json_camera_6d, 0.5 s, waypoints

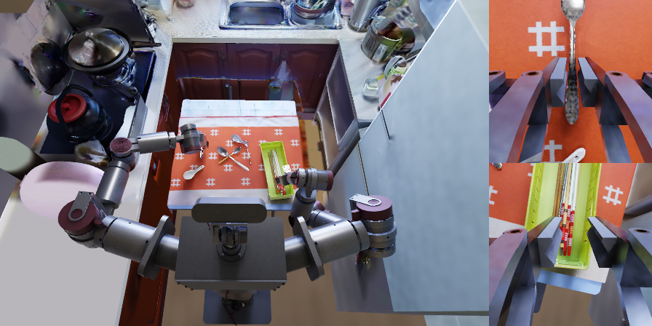R 184 67 1213, 1 5 100, 96 -29 0, 27. L -223 -84 1409, 0 15 99, 100 1 0, 12. Camera 1222, 1 -49 -87
{"right": {"position": [0.184, 0.067, 1.213], "rotation": [-0.288, -0.956, 0.054, 0.957, -0.289, 0.001], "gripper": 0.027}, "left": {"position": [-0.223, -0.084, 1.409], "rotation": [0.011, -0.989, 0.148, 1.000, 0.012, 0.000], "gripper": 0.012}}

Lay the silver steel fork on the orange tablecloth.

{"right": {"position": [0.184, 0.067, 1.213], "rotation": [-0.289, -0.956, 0.054, 0.957, -0.289, 0.001], "gripper": 0.028}, "left": {"position": [-0.223, -0.078, 1.417], "rotation": [0.011, -0.989, 0.149, 1.000, 0.011, 0.002], "gripper": 0.025}}
